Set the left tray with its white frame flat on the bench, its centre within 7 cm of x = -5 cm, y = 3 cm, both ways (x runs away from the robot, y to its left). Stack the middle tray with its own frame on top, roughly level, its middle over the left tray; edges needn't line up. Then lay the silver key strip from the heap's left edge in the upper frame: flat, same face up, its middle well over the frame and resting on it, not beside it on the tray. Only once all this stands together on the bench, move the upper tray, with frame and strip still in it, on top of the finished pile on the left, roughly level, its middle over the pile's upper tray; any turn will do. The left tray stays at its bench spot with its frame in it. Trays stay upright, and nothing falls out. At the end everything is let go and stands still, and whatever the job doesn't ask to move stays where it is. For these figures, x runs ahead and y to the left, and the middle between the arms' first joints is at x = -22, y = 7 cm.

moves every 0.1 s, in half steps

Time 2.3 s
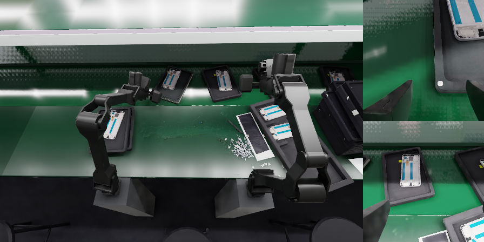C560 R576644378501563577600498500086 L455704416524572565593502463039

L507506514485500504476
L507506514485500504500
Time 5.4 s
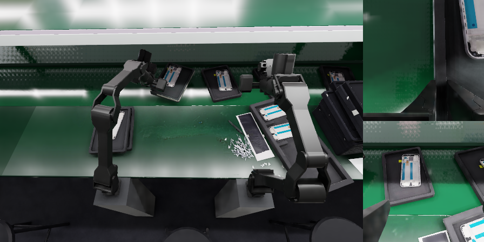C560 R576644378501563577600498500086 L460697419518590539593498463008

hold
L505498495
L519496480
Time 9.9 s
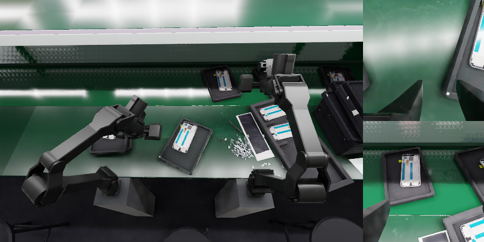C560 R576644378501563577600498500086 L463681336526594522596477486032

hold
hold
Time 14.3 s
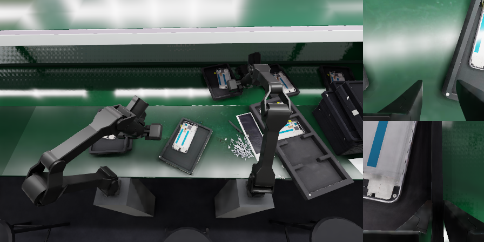C560 R577703421490590543597498526008 L463681336525594522596477487032

R483446469
R485448468
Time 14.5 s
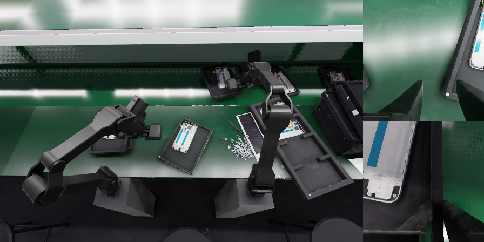C560 R575698418490590543596498526008 L463681336525594522596477487032

R490468481
R497488495
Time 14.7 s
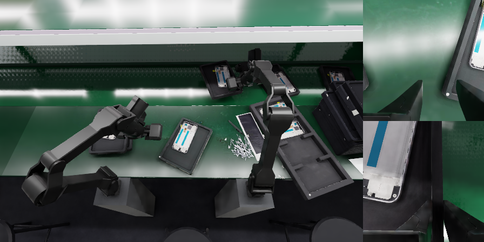C560 R574695416490589544596498526008 L463681336525594522596477487032

hold
hold
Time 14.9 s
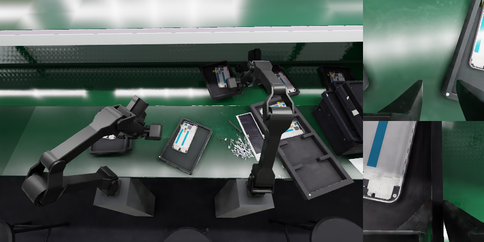C560 R575695416490590543596498526008 L463681336525594522596477487032

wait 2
R491496496
R465494483
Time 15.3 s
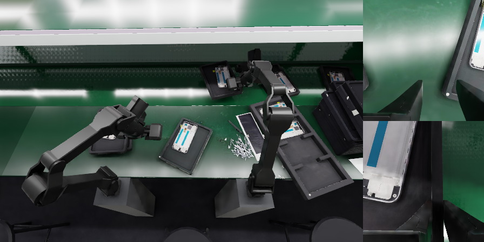C560 R573695416490590543597498526008 L463681336525594522596477487032

R431490463498498501493
R399488440496496501493
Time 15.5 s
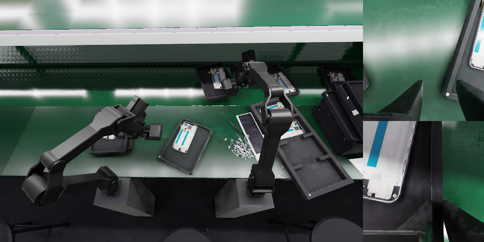C560 R565694411489590542596499527008 L463681336525594522596477487032

R382488418494496501493
R371486394494496501493
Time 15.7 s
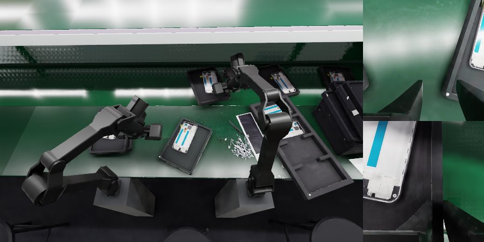C560 R553692402489591540596499528008 L463681336525594522596477487032

R374488375496496499493
R381494354498496500493
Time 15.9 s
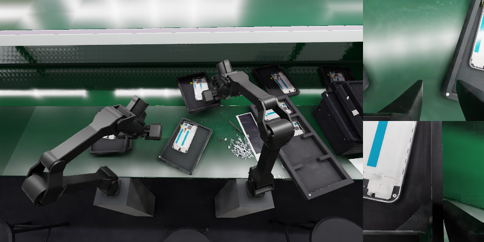C560 R540691389488591539595500530008 L463681336525594522596477487032

R399502339498494500493
R423508335
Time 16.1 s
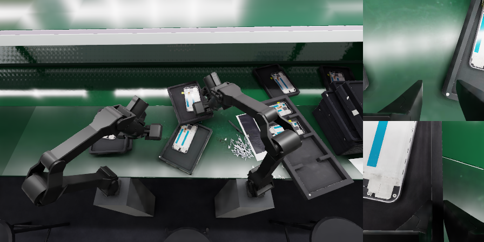C560 R530691372487592538595499532008 L463681336525594522596477487032

R447514339500494500493
R467520348502494500493
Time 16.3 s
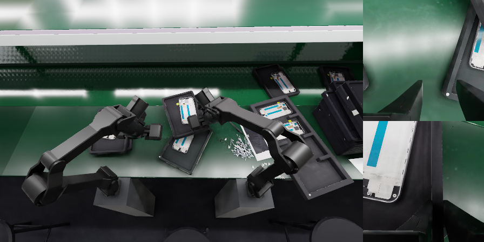C560 R525692356487591538594499534008 L463681336525594522596477487032

R485524360504496501493
R499528378504496501493
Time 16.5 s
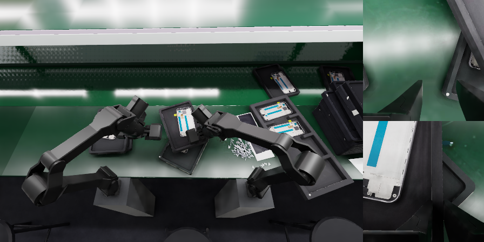C560 R524694342486591539593499536008 L463681336525594522596477487032

R510526401504496501493
R515524423503496503493
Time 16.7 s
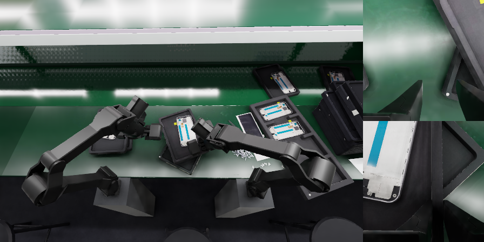C560 R525697333485590540593499538008 L463681336525594522596477487032

R515520446
R509512471
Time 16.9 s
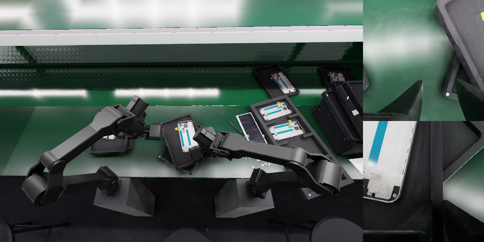C560 R526699328484590541593500538008 L463681336525594522596477487032

R502504490
hold
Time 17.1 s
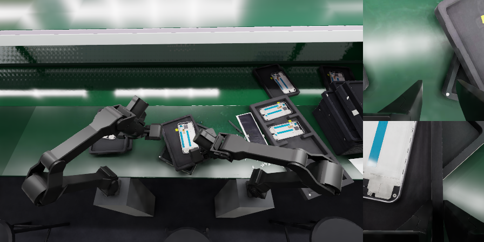C560 R526699327483590541593500538008 L463681336525594522596477487032

hold
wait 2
R502512500
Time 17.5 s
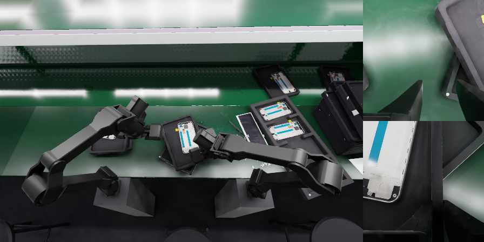C560 R526699327483590541593500538008 L463681336525594522596477487032

R502524500
R502522500
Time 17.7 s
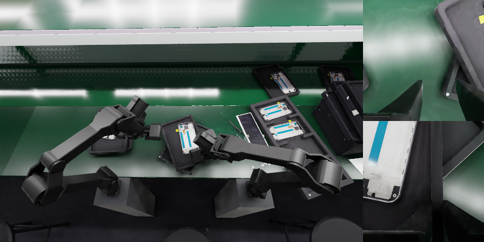C560 R527701327483590541593500538008 L463681336525594522596477487032

R500510500500500500516
R500502498500500500516
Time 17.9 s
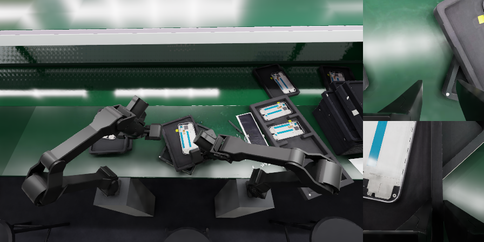C560 R526702327483590541593500538017 L463681336525594522596477487032

R500502498500500500514
hold
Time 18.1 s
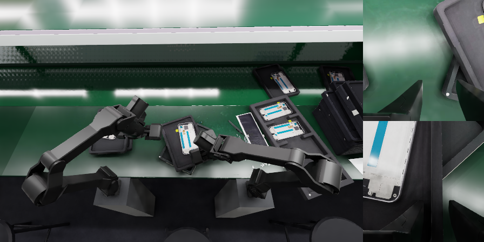C560 R526702327483590541593500538022 L463681336525594522596477487032

hold
hold
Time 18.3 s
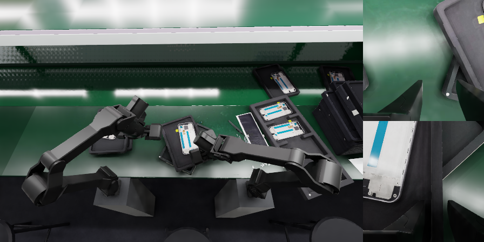C560 R526702327483589541593500538021 L463681336525594522596477487032

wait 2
R500482500
R500464500
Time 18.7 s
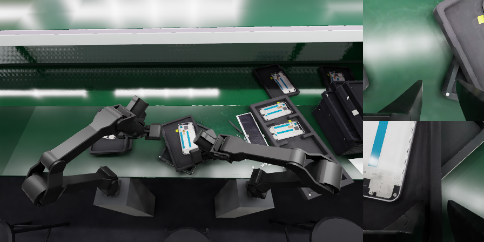C560 R527700327484590541593500538021 L463681336525594522596477487032

R505448505492512498500
R512446511484524496500
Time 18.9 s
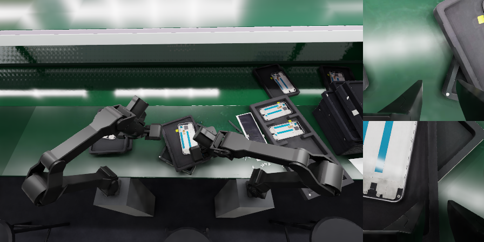C560 R527695328486591539594500533021 L463681336525594522596477487032

R517444516480530497489
R518446521480530497489
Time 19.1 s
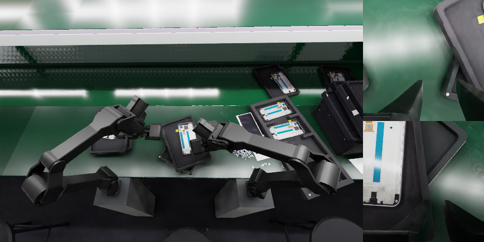C560 R529689330491594534597501522009 L463681336525594522596477487032

R520446521480532497500
R520444521481532495506
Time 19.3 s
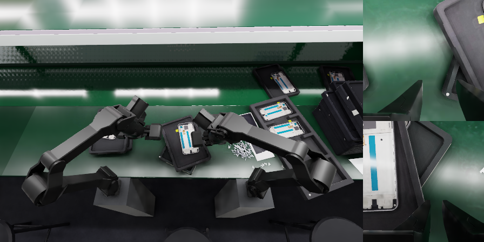C560 R531684332496596528599501511010 L463681336525594522596477487032

R511466513488518497500
R503490505496506499500
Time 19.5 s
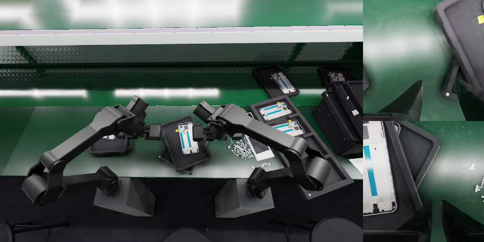C560 R532681333499597525600500505008 L463681336525594522596477487032

hold
hold
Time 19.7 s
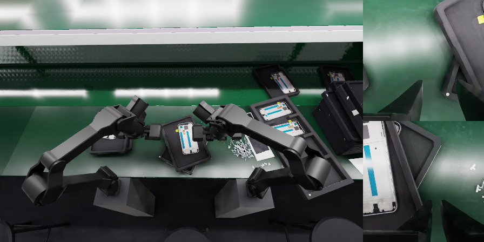C560 R532681333499597525600500505008 L463681336525594522596477487032

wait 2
R507508504
R524528512494506499500
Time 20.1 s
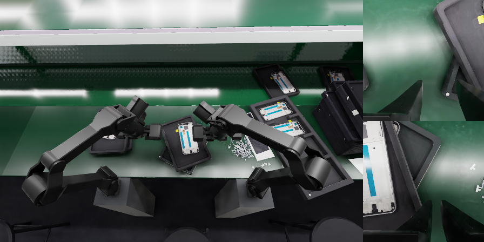C560 R533682334499597524600500505008 L463681336525594522596477487032

R548552524486512497500
R570572527480516497500
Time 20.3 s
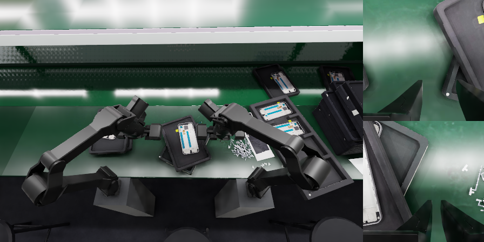C560 R538688337501598519600499500008 L463681336525594522596477487032

R582582520478518499500
R584582508477520503500
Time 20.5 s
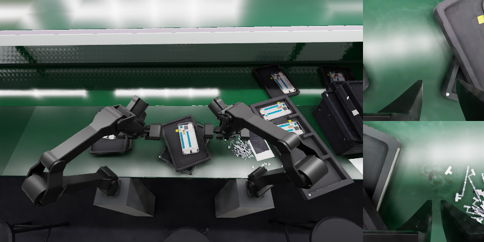C560 R547696339502599511600498493008 L463681336525594522596477487032

R578574501480520505500
R561558494484516506500
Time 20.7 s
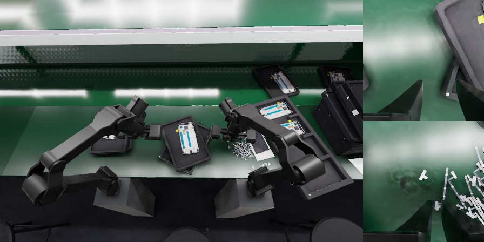C560 R555703339501600504599499486008 L463681336525594522596477487032

R537536493491508504500
R515514497
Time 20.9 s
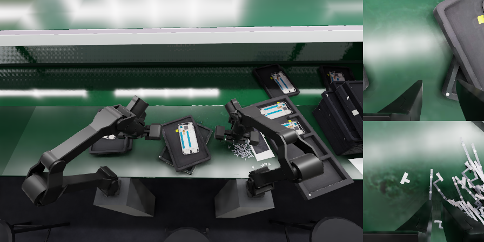C560 R558706338500600501599500484008 L463681336525594522596477487032

hold
hold
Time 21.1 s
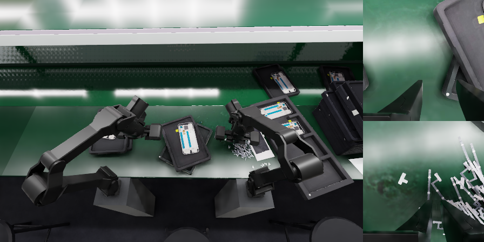C560 R558707338500600501599500484008 L463681336525594522596477487032

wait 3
R498502500
R496506499
R497508497500502500500
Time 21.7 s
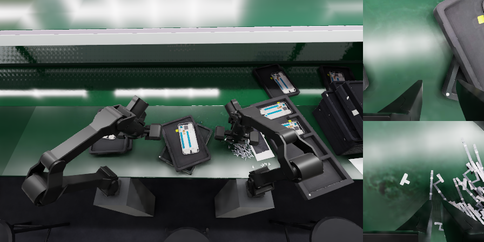C560 R558707338500600502599500484008 L463681336525594522596477487032

R497510497
R496510499500504500500
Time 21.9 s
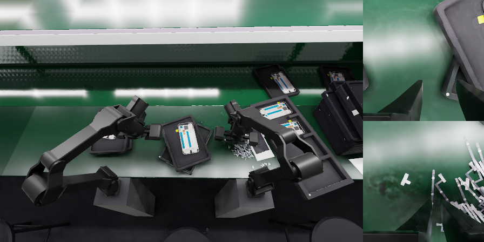C560 R557708338500600502599500483008 L463681336525594522596477487032

R497510497
R497508497
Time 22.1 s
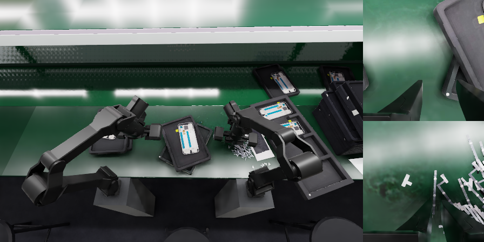C560 R557709338500600502598500482008 L463681336525594522596477487032

R497508497
R496508499
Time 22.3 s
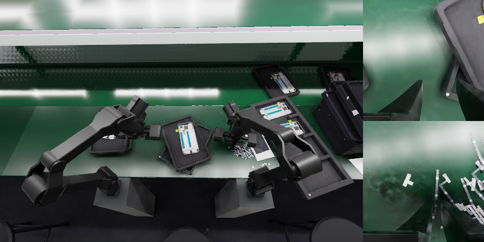C560 R556710338500600502598500482008 L463681336525594522596477487032

R500508500
R502510500
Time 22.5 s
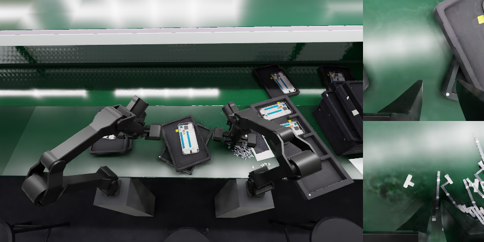C560 R556710338500600502598500482008 L463681336525594522596477487032

R500510498
R500508498
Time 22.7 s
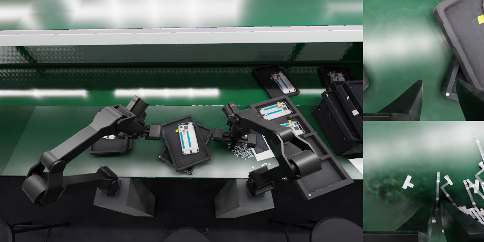C560 R556711338500600502598501482008 L463681336525594522596477487032

R500500500
hold
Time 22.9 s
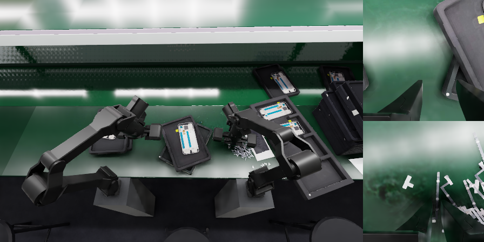C560 R556711338500600502598500482008 L463681336525594522596477487032

hold
hold
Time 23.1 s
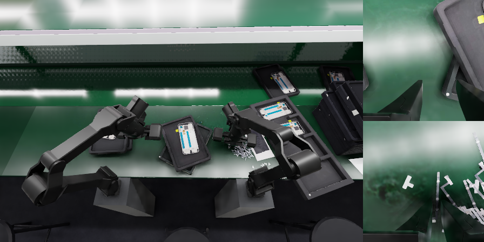C560 R556711338500600501598500482008 L463681336525594522596477487032

R500500500502500500492
R500500500502500500492
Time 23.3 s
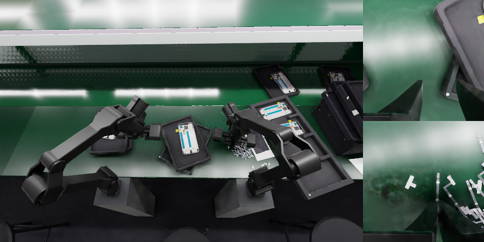C560 R556711338499600502598501483000 L463681336525594522596477487032

hold
hold
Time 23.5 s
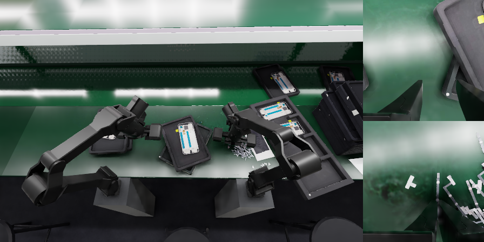C560 R556711338499600502598501483000 L463681336525594522596477487032

hold
R500482498
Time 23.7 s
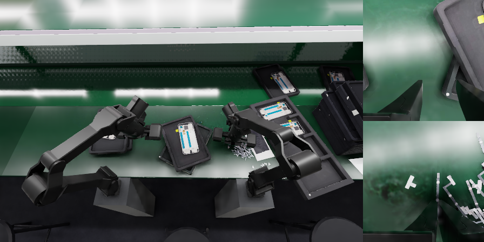C560 R556710338499600502598501483000 L463681336525594522596477487032

R500464498
R479426503
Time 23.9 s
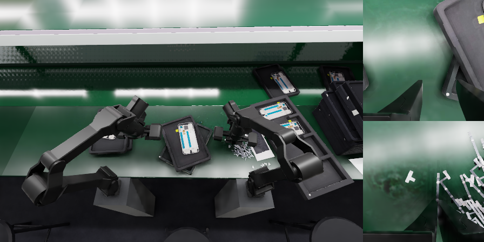C560 R555706338500600502598501482000 L463681336525594522596477487032

R460400505
R470432505
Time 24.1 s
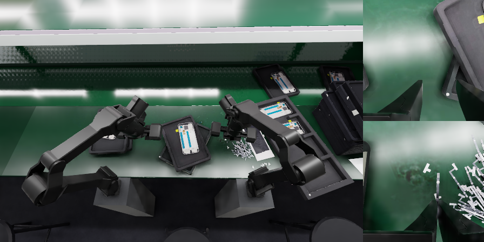C560 R551696338500600502598501482000 L463681336525594522596477487032

R490478500
hold
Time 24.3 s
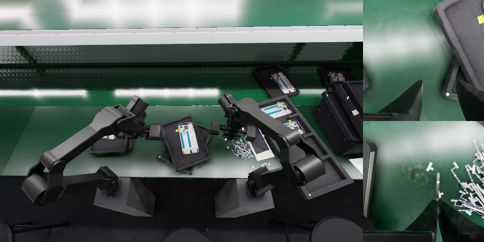C560 R551695338500600502598501482000 L463681336525594522596477487032

hold
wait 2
R482498506500494500500
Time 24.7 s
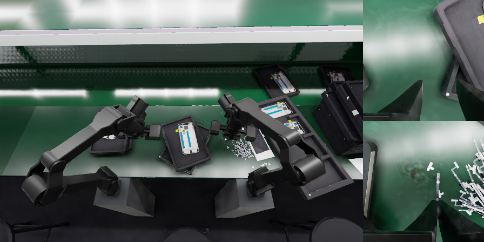C560 R550695338500600502598501483000 L463681336525594522596477487032

R440494518500484500500
R380492526500470502500
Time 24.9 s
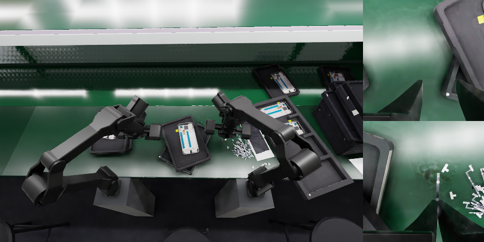C560 R543695340500600502600501490000 L463681336525594522596477487032

R335498517500460502500
R318506497500456500500
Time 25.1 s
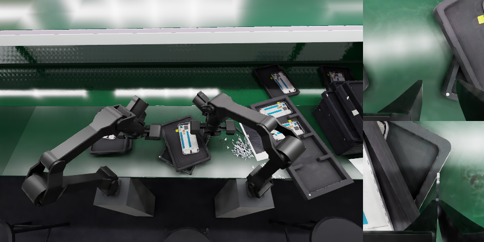C560 R526695341499600501600501505000 L463681336525594522596477487032

R337514477500462500500
R391512475500476500500
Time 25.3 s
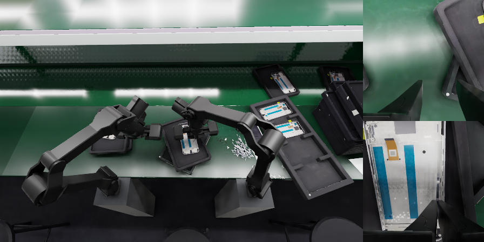C560 R510697338499600501598501517000 L463681336525594522596477487032

R455506489500492500500
R490500500
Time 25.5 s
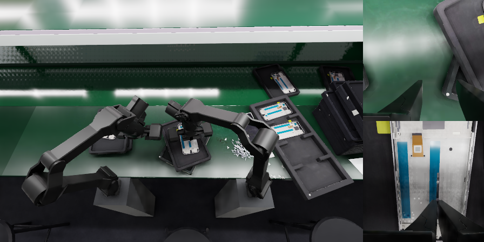C560 R507697337499600501598501519000 L463681336525594522596477487032

hold
hold
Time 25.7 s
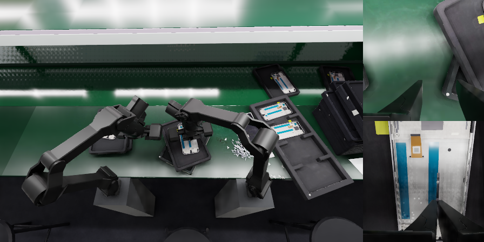C560 R507697338499600501598501519000 L463681336525594522596477487032

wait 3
R500510500
R502524500500498500500
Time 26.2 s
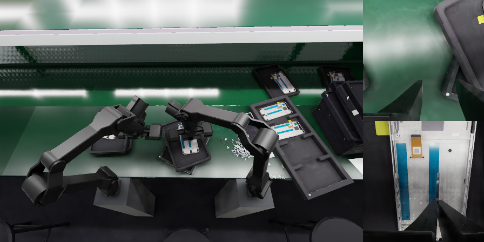C560 R507698338499600501598501519000 L463681336525594522596477487032

R500524500
R500512500500500500514
